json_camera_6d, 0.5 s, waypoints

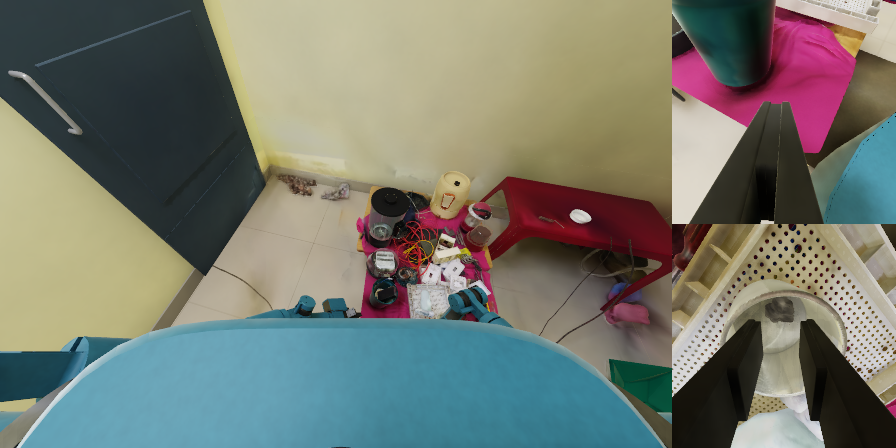R 464 411 969, 1 60 80, -77 51 -38, 21. L 93 386 956, 75 18 63, 30 76 -57, 0. Base. Camera 1095, 0 -60 -80
{"right": {"position": [0.464, 0.411, 0.969], "rotation": [0.639, 0.612, -0.466, -0.769, 0.515, -0.378], "gripper": 0.021}, "left": {"position": [0.093, 0.386, 0.956], "rotation": [0.588, -0.619, -0.520, 0.297, 0.764, -0.573], "gripper": 0.000}, "base": [0.000, 0.000, 0.000]}

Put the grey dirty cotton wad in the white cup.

{"right": {"position": [0.464, 0.392, 0.952], "rotation": [0.642, 0.614, -0.460, -0.767, 0.518, -0.379], "gripper": 0.020}, "left": {"position": [0.093, 0.387, 0.956], "rotation": [0.593, -0.617, -0.517, 0.301, 0.766, -0.568], "gripper": 0.000}, "base": [0.000, 0.000, 0.000]}
